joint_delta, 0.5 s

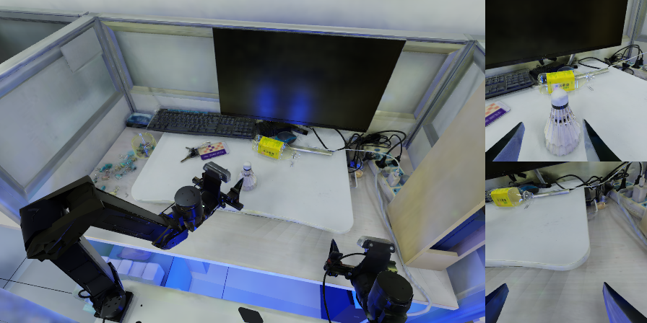R joints 4 4 1 -15 -7 9, 227 -268 51, 93 16 -33, 11 -98 -18, 88. L joints -41 92 27 63 -18 0, 349 66 110, 92 -39 -8, -40 -92 1, 55. Camera -93 -57 686, 65 14 -74, 20 -98 -1

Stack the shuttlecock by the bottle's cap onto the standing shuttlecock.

L477375477385475499501
